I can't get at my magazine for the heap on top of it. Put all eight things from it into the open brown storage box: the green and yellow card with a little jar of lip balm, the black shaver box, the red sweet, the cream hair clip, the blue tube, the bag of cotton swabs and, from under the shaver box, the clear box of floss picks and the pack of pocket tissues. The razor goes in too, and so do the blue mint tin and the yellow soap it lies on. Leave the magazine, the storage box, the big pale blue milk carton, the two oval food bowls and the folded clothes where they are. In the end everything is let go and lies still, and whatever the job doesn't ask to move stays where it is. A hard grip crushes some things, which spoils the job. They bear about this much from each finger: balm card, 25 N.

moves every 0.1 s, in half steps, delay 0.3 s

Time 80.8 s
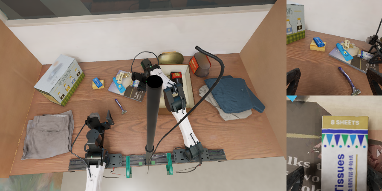C562 R488753399459591509520500598082 L435713332492515599597480511094

R489484504502502501495
R488484506503502502493
R490488503502502501493
R495490504502502501493
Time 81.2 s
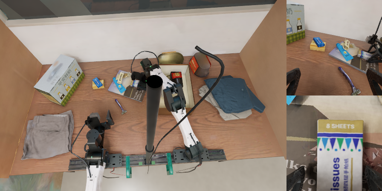C562 R487753400458590509520499598079 L435713332492515599597480511094

R496492505503502500493
R502498501501500498493
R502498501501500498493
R502498501501500498493
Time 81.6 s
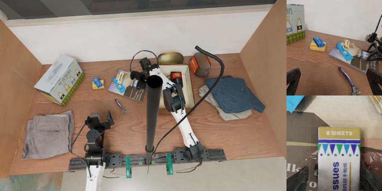C562 R485751401458590510521499598069 L435713332492515599597480511094

R502498501501500498493
R502500501501500498493
R502500501501500498493
R502500501501500498493
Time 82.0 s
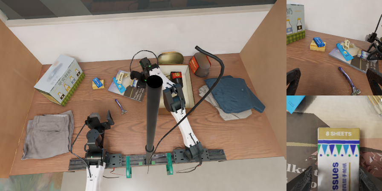C562 R485751401457590510521499598058 L435713332492515599597480511094

R503500500500500500493
R502500501500500500493
R503500500500500500493
R502500501500500500493
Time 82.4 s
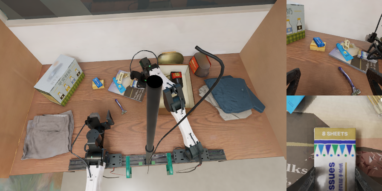C562 R485751401458590511521499598050 L435713332492515599597480511094

R502500501500500500495
R502500501
R502500501
R500484503500500500495
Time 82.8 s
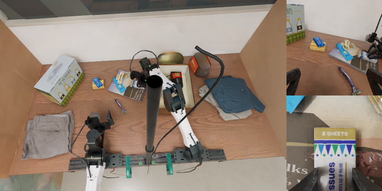C562 R485751401458590511521499598043 L435713332492515599597480511094

R498470506500500500506
R497440508503506502500
R498424506505514504500
R507406498510526510500
R508372496519534517500
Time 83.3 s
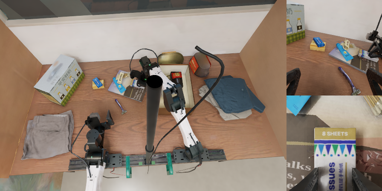C562 R485747401458590510521499598042 L435713332492515599597480511094

R514346488523540523500
R522350482520544523500
R538380474513546523500
R550408468506548522500
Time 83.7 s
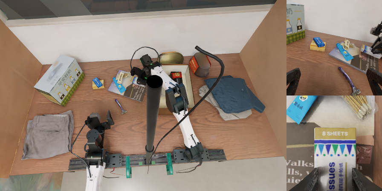C562 R487737401456588520532495594042 L435713332492515599597480511094

R567426466501550521500
R581432467501552521500
R592444470501552521500
R601458474500554520500
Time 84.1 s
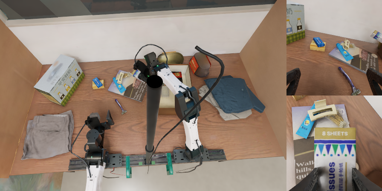C562 R490720398452580537550490586042 L435713332492515599597480511094

R583474481499542514500
R582488480496540512500
R586494478496542512500
R579494480495538509500
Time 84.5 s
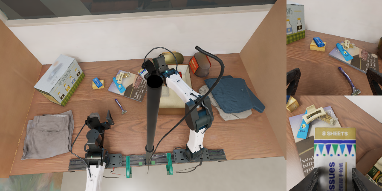C562 R501711392454574548569495573042 L435713332492515599597480511094

R582494480495540509500
R586502478494542511500
R577504479494536508500
R580512481491538508500
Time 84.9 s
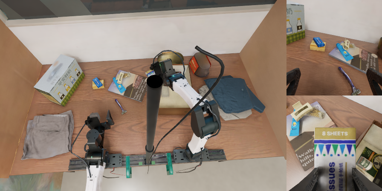C562 R513711388461575554582502557042 L435713332492515599597480511094

R583520478489540507500
R574522479491536505500
R567536481488536503500
R565550482485538503500
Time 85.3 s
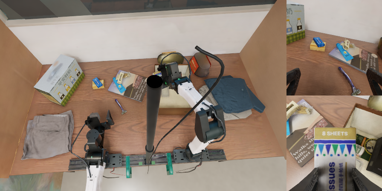C562 R523713385468576556590507542042 L435713332492515599597480511094

R558546484485534503500
R548558494483534502500
R536574500480536503500
R528582499479532501500
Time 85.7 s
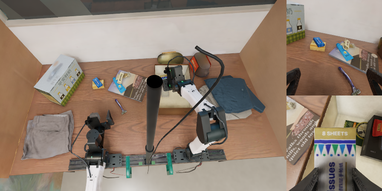C562 R532719382476580554596511527042 L435713332492515599597480511094

R519586502478530498500
R509576507482526497500
R504570511485522496500
R499540514494516498500
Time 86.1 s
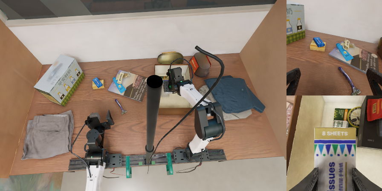C562 R535729382482585549598514512042 L435713332492515599597480511094

R494520521500510500500
R492512524507506501500
R493516522506504499500
R492520514
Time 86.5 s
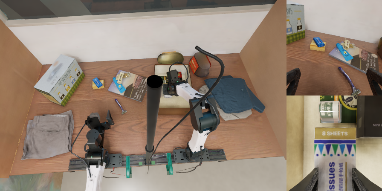C562 R536741381488591540599512501042 L435713332492515599597480511094

R494520511
R496510512
R499508512
R497510513
